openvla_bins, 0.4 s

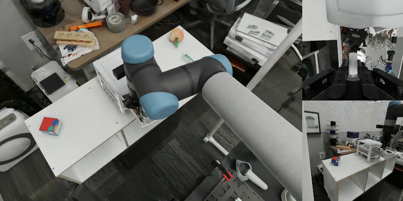R -32 13 732, 0 46 89, 80 -53 27, 16. Camera 844, 0 -46 -89

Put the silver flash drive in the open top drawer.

128 137 145 128 128 128 1
